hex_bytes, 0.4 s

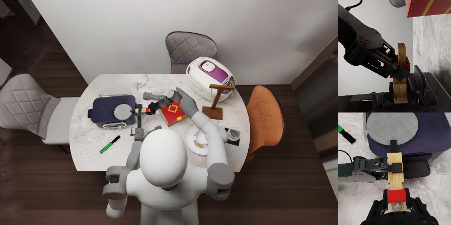R -154 1089 592, -72 69 -2, -3 0 100, 30. L -205 1091 589, -3 1 100, -3 100 -1, 21. Camera 1202, -1 88 47, 100 1 0

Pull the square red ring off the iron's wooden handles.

6A183163C7FA85B7FDBEF8008008008008008005A6
